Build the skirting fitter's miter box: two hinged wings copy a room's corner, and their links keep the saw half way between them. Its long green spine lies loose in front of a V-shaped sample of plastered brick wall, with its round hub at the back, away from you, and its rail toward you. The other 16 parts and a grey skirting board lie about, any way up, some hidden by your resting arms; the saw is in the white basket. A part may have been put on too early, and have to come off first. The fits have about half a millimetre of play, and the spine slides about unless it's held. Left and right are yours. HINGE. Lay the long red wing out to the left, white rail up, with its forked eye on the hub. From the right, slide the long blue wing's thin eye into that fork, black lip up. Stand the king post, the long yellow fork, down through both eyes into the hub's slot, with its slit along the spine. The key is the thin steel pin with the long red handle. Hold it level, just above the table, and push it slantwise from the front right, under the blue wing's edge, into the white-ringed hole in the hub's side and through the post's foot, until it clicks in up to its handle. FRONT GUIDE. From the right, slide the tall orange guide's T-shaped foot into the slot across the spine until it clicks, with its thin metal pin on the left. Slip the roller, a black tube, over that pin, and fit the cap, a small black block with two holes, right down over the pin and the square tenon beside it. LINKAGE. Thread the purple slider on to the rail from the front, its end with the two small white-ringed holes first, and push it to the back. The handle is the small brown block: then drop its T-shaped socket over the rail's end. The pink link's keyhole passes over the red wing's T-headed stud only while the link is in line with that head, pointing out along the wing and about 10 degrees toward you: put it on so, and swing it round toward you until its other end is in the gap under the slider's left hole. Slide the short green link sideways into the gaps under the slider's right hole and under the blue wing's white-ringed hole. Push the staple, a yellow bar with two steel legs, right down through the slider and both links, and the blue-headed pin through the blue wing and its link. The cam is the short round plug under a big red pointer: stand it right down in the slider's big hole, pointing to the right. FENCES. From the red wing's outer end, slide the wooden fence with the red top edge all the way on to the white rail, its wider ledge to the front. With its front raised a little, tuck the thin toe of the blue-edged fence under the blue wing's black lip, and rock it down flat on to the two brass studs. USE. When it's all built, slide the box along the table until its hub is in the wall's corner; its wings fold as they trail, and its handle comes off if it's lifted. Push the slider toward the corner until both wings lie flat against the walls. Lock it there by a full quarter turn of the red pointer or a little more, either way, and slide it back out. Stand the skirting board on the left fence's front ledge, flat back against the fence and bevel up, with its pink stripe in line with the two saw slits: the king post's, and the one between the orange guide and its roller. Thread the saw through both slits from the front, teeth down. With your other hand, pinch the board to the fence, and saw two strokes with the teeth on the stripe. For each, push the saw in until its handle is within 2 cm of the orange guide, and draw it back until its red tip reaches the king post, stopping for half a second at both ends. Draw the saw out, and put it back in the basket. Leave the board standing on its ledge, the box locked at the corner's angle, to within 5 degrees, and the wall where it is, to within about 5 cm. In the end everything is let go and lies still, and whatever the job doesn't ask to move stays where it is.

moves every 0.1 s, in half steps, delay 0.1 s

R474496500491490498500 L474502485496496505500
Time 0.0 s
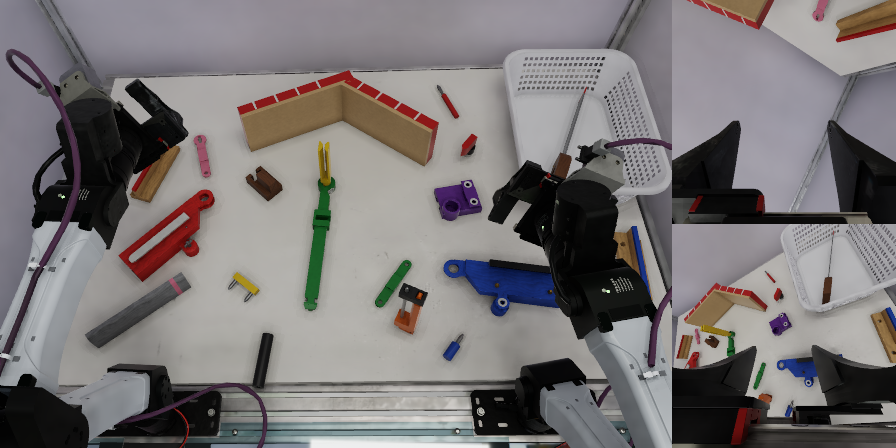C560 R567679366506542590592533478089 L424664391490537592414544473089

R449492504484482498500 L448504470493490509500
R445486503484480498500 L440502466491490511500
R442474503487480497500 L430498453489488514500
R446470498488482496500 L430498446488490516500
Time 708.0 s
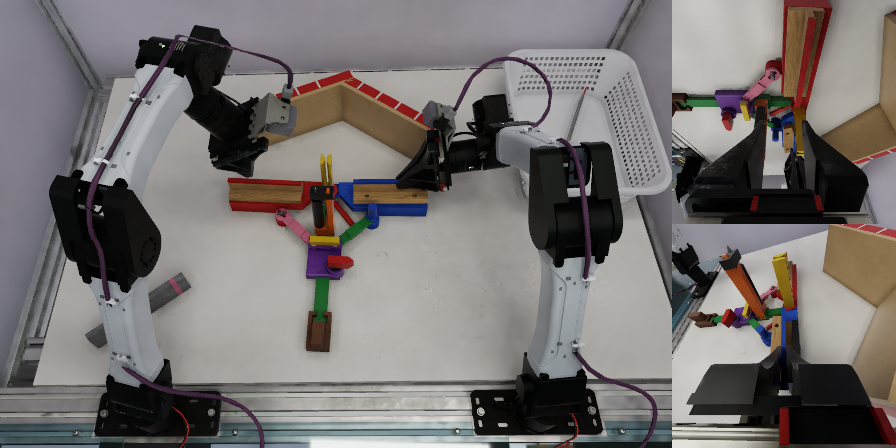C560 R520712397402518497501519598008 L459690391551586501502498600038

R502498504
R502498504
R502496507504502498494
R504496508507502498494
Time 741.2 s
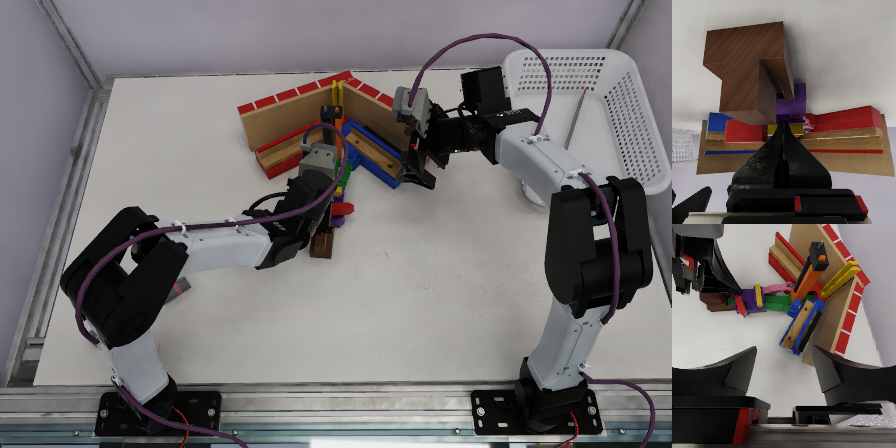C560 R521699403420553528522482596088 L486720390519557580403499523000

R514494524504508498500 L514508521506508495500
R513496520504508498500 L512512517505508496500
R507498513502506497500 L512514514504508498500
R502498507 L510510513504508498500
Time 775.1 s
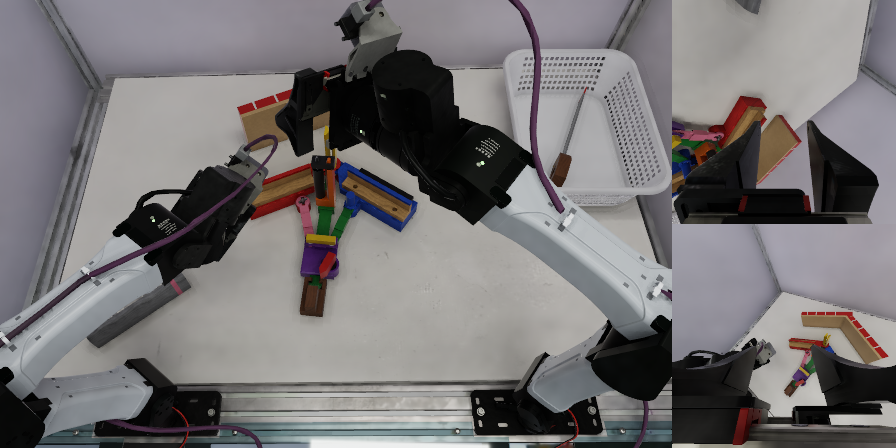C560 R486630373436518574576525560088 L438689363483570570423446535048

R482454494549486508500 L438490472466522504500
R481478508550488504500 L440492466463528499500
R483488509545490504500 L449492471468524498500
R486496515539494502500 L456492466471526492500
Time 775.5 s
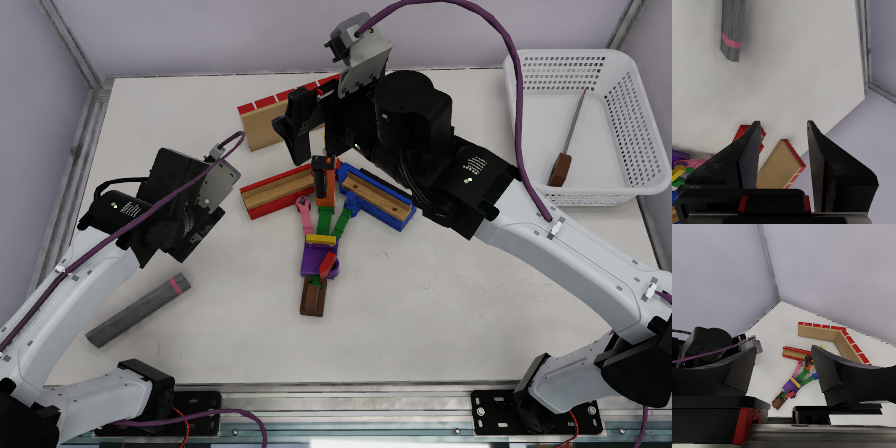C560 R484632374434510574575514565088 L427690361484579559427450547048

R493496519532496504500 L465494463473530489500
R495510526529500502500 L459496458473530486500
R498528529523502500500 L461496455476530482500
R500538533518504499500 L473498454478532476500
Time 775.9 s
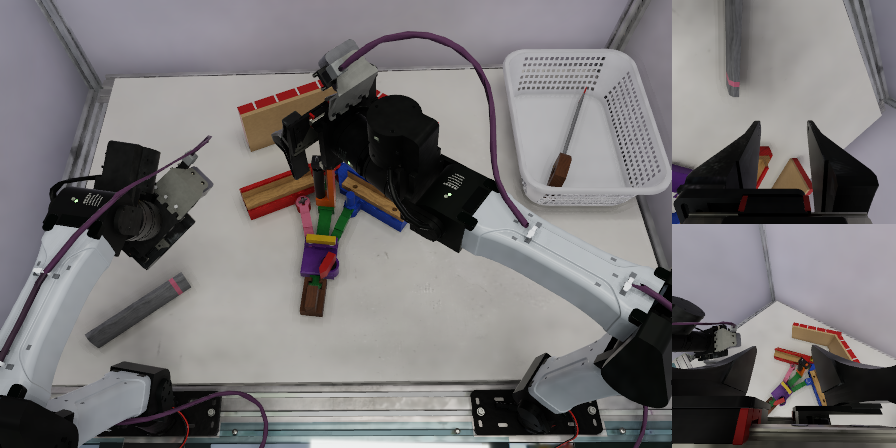C560 R483642378434507574575502566088 L416691355489588545430461559048

R503544535516506499500 L478502453482534471500
R507548536512506497500 L487510457487534467500
R513548535511508499500 L497516462493534464500
R514548534511508499500 L505522464495534461500
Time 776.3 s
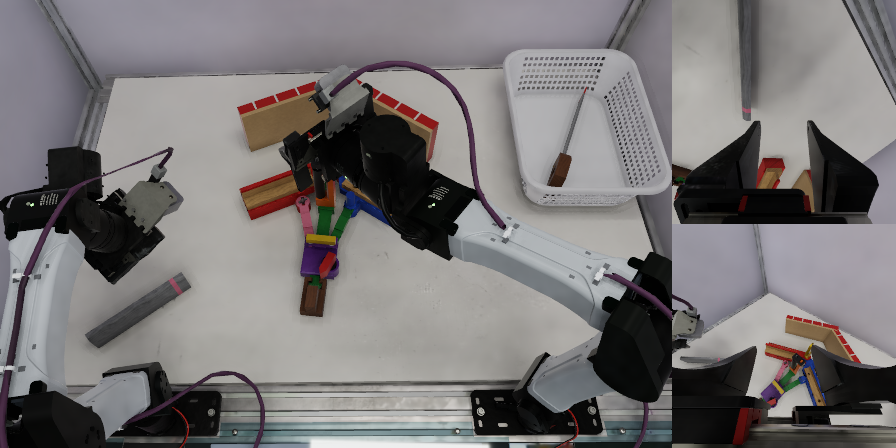C560 R483653382436509576576496565088 L408693349500593537431473567048

R518550532510508497500 L514546465493530459500
R518552529510508497500 L521568466492526458500
R521552529510508497500 L529582469493524457500
R523552526510508497500 L530574475496518459500
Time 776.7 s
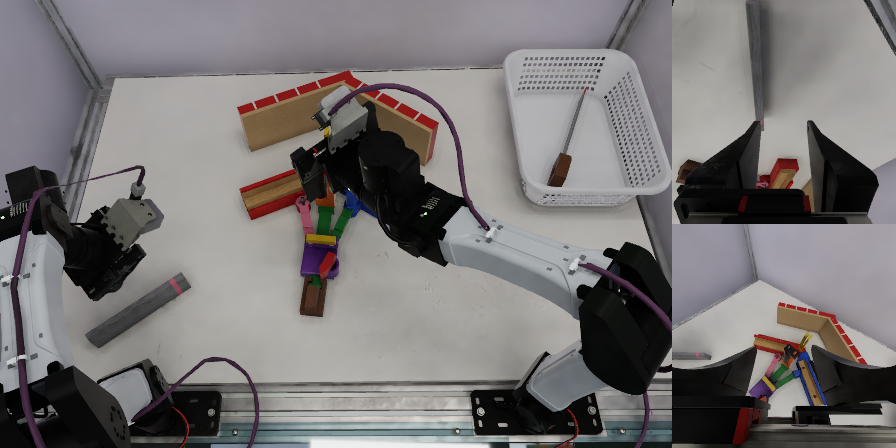C560 R487669386441516579579491561088 L404700344518593532434487574048

R526552522510508497500 L529562482504514462500
R527550521510508497500 L527554491508510466500
R529550518508508499500 L527534498508508473500
R532550517507508498500 L524514506509506479500
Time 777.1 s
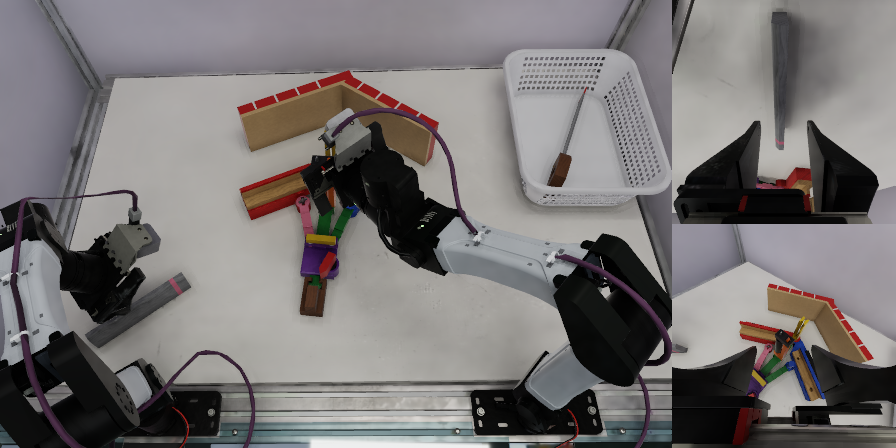C560 R492683388446521582581486557088 L406711339532591528436499577048

R533550516507508498500 L523498510509506485500
R534548511510508497500 L522496507507502485500
R531540509510506497500 L522498504504500485500
R526532505510506500500 L520498503504500485500
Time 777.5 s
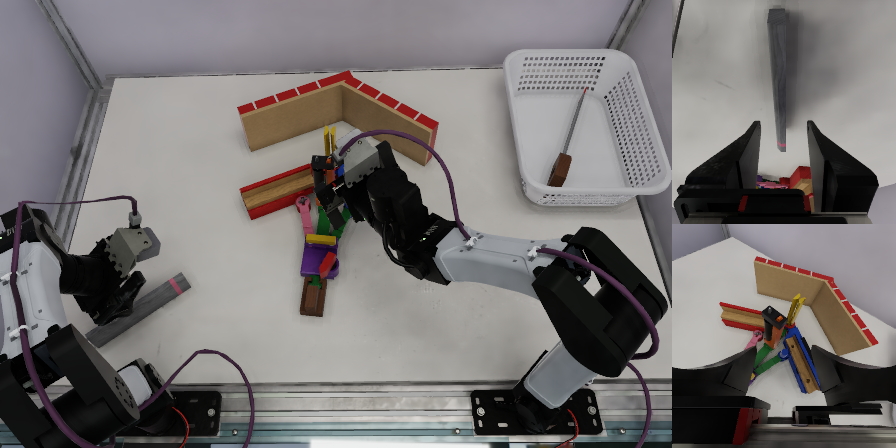C560 R498697389452527583582482554088 L406712339534589529438498579048

R521514509510504503500 L517498501503500487500
R514504505511504506500 L514500498500500490500
R509500505512502507500 L511500496499500494500
R503498502512500507500 L509502495
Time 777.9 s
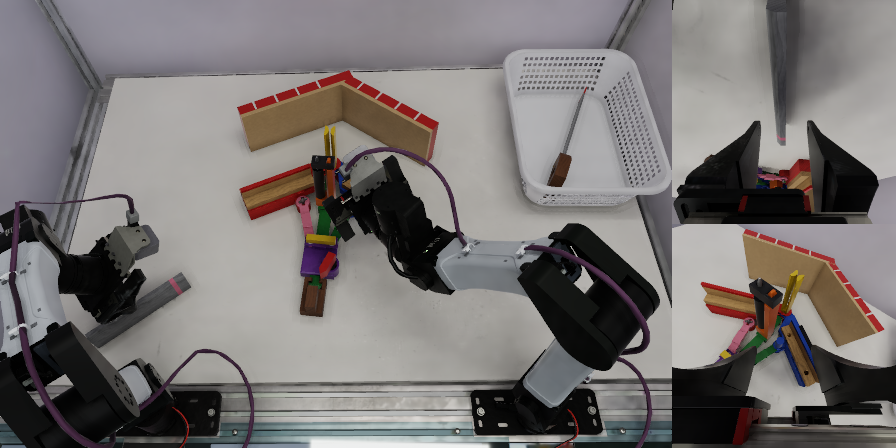C560 R502704388455529584583479552088 L407712340538587531438499579048

R502496501511500509500 L505502494
R499492502509500507500 L504500495
R499488502511500509500
R497488500509498507500
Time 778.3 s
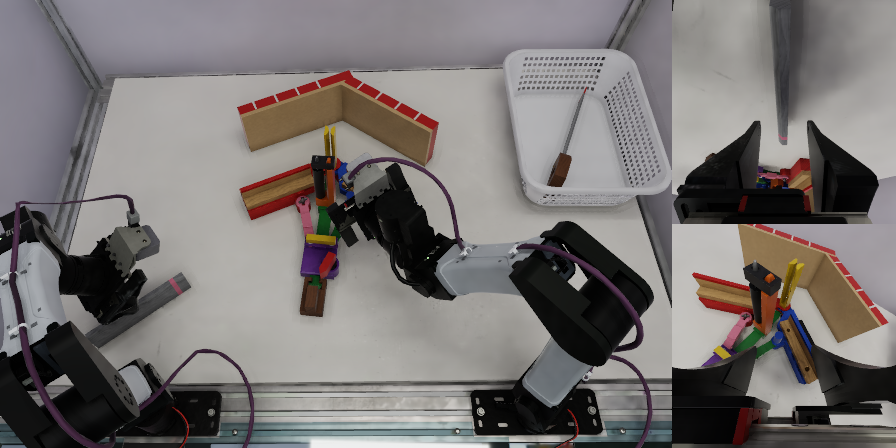C560 R504707387456529585584478550088 L408712340539587531438500579048

R500492500509498507500
R497488500509498507500
R496484502509498507500
R492480504509498507500
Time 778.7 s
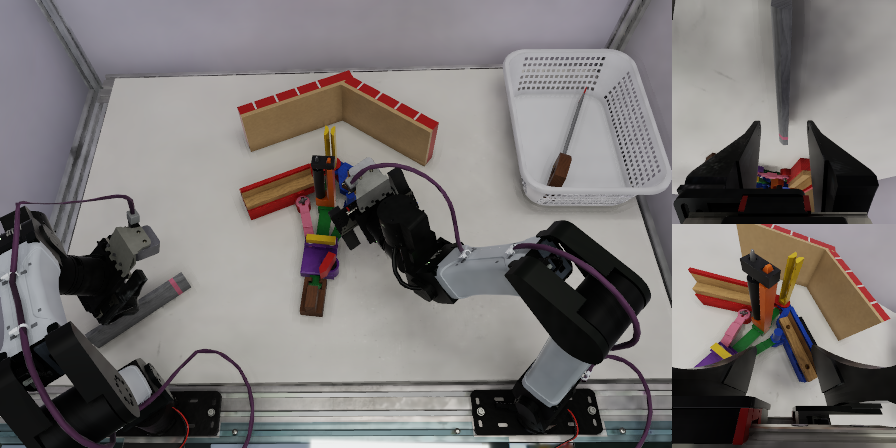C560 R505709387457529585584478550088 L408712340539587531438500579048

R494478505508498509500
R494478505508498509500
R495480504507498508500
R493482502508498506500
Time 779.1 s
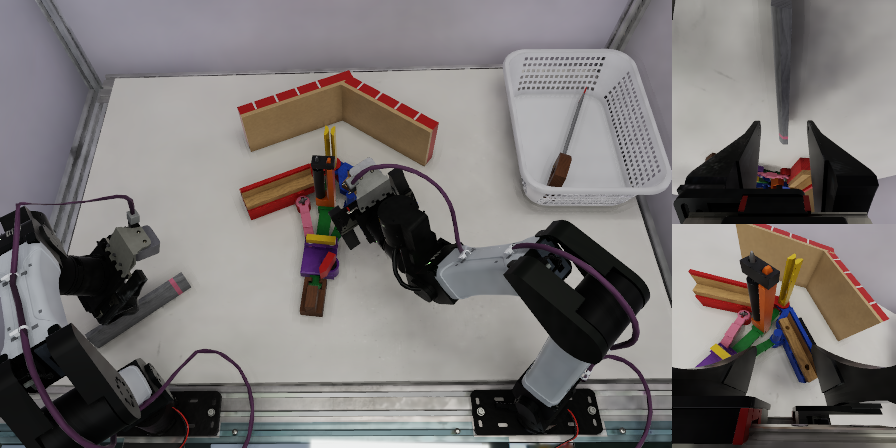C560 R505709387457528586584478550088 L408712340539587531438499579048

R494486501505498504500
R496490499
R497496500
hold
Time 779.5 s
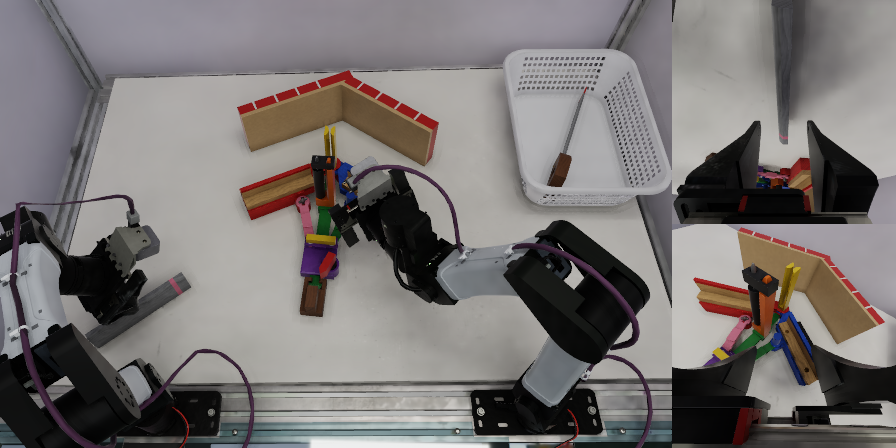C560 R504707387456524586584479549088 L408712340539587531438500578048

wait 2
L495516506502500501500
L491528511503500502500
L492532514505500504500
L489530517505500504500
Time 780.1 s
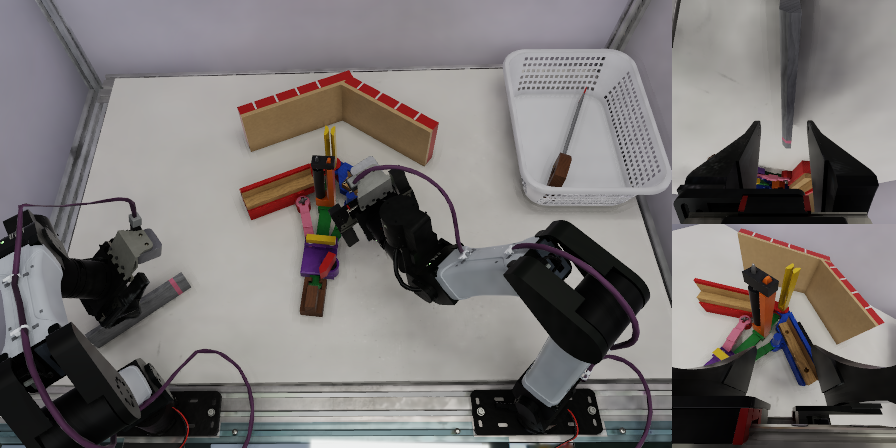C560 R504707387456524586584479549088 L409714339540587530438501578048

L489526517
L492524514
L493518512
L494516511502500501500
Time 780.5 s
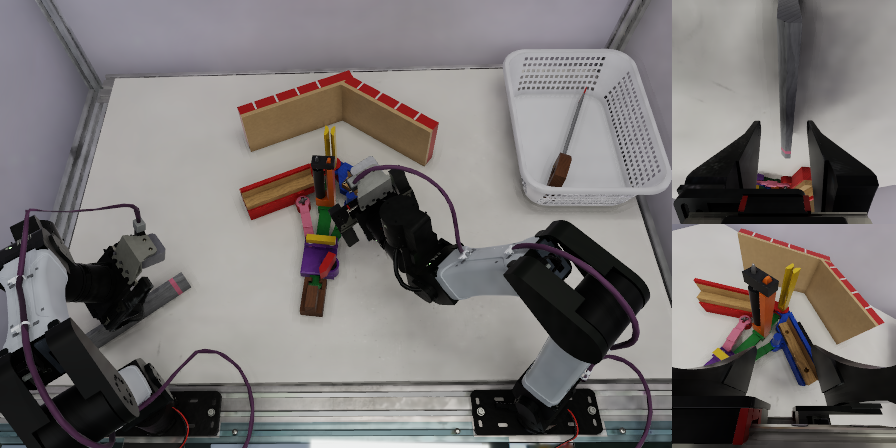C560 R504707387456524586584479549088 L409718339539587531438500578048

L494516511
L495516509
L498516506
L498514506500500500500
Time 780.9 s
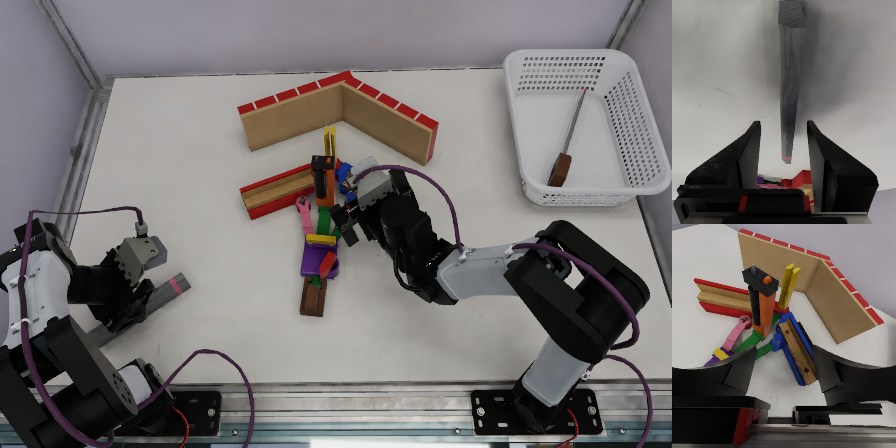C560 R504707387456524586584479549088 L409720339540587530438501578048

L497510508
L494506508
L494506508
L494504508
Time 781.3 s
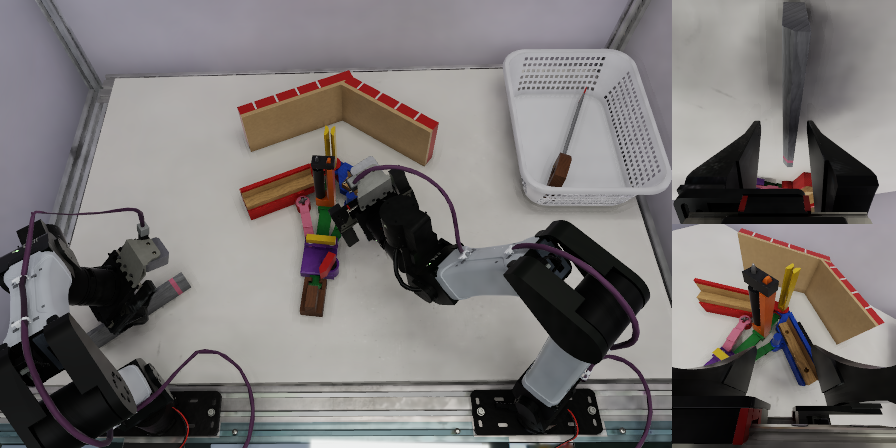C560 R504707387456524586584479549088 L409721339540587530438502578048

L494504508
L494504508
L494504508
L495502506
L498500503
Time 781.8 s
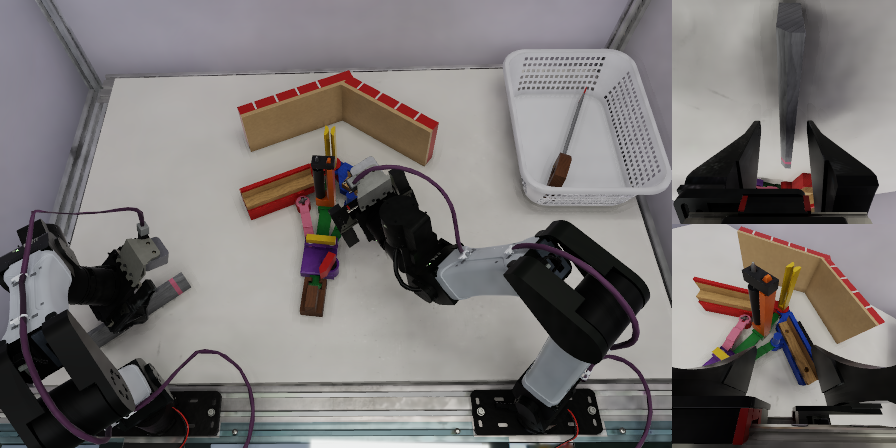C560 R504707387456525586584478549088 L409721340540587530438502578048

hold
hold
hold
hold
L500500500500500500460
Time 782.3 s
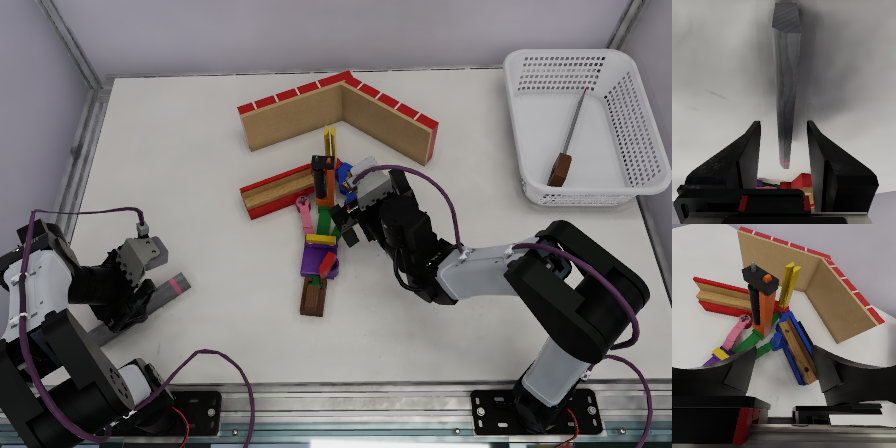C560 R504707387456525586584478549088 L409721340540587530438501578048

L500500500500500500460
L500500500500500500465
L500500500500500500487
L500500500500500500487
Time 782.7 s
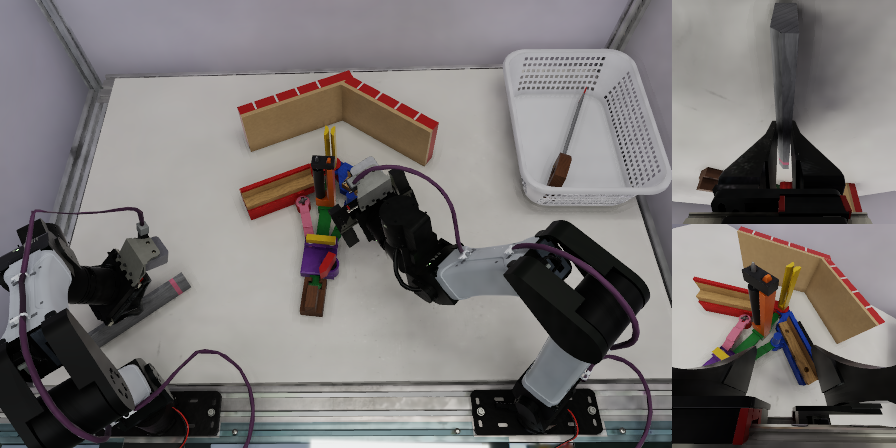C560 R504707387456525586584478549088 L409721340540587530438501578014

L500500500500500500487
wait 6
L500482500
L500464500
L503446522499504502490
L500430548500506503490
L508428572500508503490
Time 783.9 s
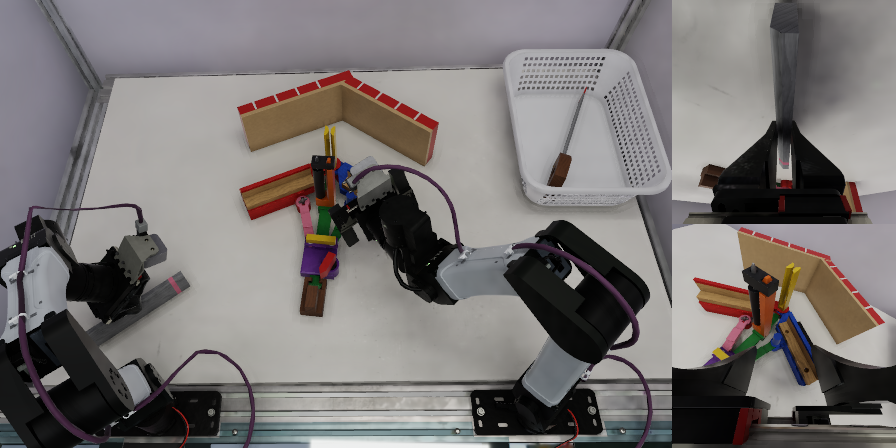C560 R504707387456524586584478549088 L409718341540587529439501579014

L512440575497504500490
L517448573494502501490
L522450573
L527450576497498500490
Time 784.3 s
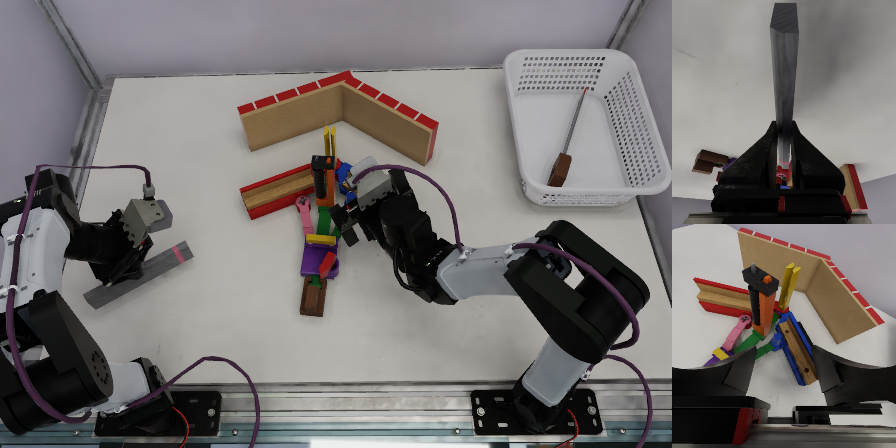C560 R504707387456524586584478549088 L411710353540588527445500583014

L531452577497498500490
L521464554
L525466552497496500490
L534468554499498502490
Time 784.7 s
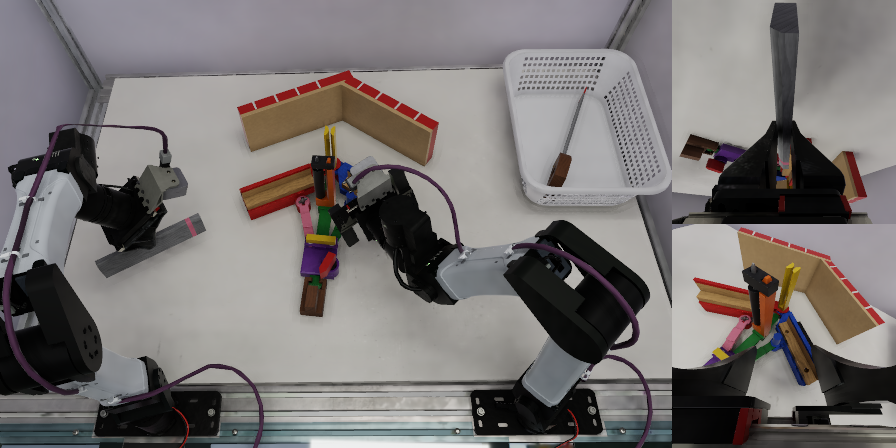C560 R504707387456524586584478549088 L416705364540588524448501585014

L543462571502500501490
L534468557
L537472554503498500490
L541472555
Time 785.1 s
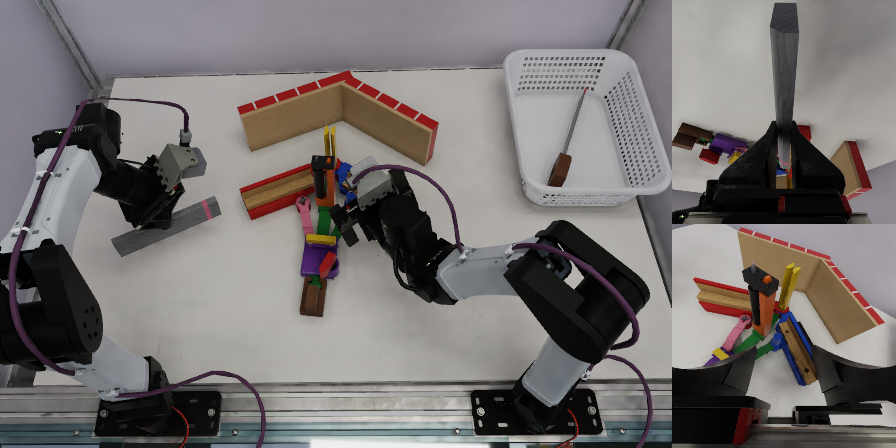C560 R504707387456524586584478549088 L422703371541589522451501587014

L555468570503498500490
L544472557
L547476554504498498490
L551478552
